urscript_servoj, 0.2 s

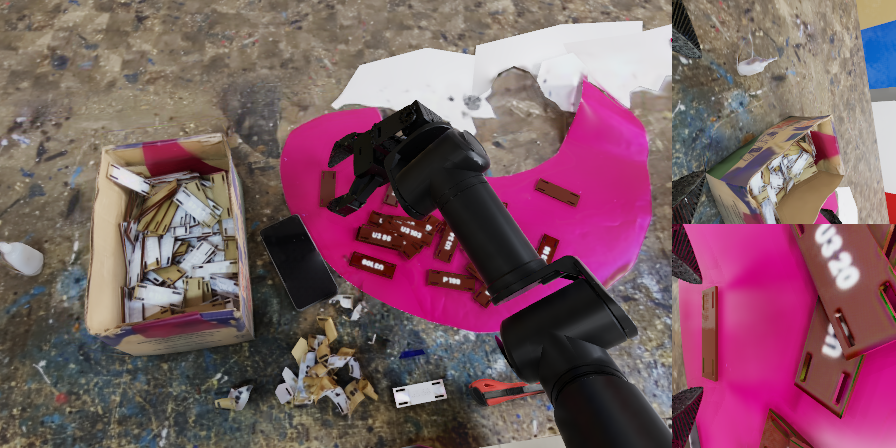R joints -49 -12 31 -56 -164 -21 -73, 593 -51 4, 11 64 -76, -99 16 0, 88. L joints 24 25 72 -152 -3 76 -94, 264 449 241, 75 -29 -59, -35 -94 2, 95. Camera 153 -17 757, 43 -6 -90, -14 -99 0
servoj([-0.8533, -0.2165, 0.5392, -0.9796, -2.8623, -0.3659, -1.2708]) # right
rq_move(17) # right
servoj([0.4244, 0.4389, 1.2622, -2.6458, -0.0603, 1.3258, -1.6427]) # left
rq_move(0) # left

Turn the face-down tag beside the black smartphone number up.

servoj([-0.8570, -0.2144, 0.5398, -0.9675, -2.8607, -0.3569, -1.2658]) # right
rq_move(18) # right
